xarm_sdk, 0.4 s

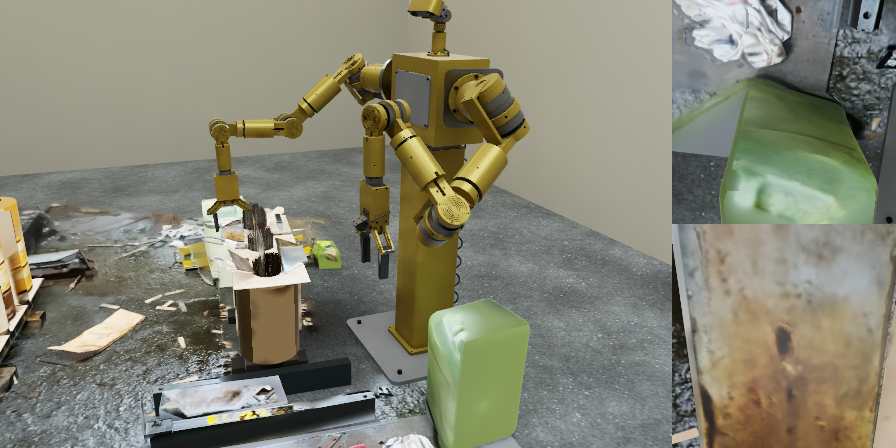R 558 -381 387, -5 -7 -100, -99 15 4, 90. L 359 476 558, -2 1 -100, 1 -100 -1, 91. Camera 896 1678 1161, -32 -88 -34, -94 34 0
right.set_servo_cartesian([558.1, -381.0, 386.7, 177.6, -4.7, -98.5])
right.set_gripper_position(841)
left.set_servo_cartesian([359.5, 475.8, 558.0, -179.3, 1.1, 0.6])
left.set_gripper_position(849)

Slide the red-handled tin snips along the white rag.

right.set_servo_cartesian([558.1, -378.6, 429.7, 177.6, -4.7, -98.5])
right.set_gripper_position(850)
left.set_servo_cartesian([359.8, 472.4, 503.5, -180.1, -1.8, 2.7])
left.set_gripper_position(524)
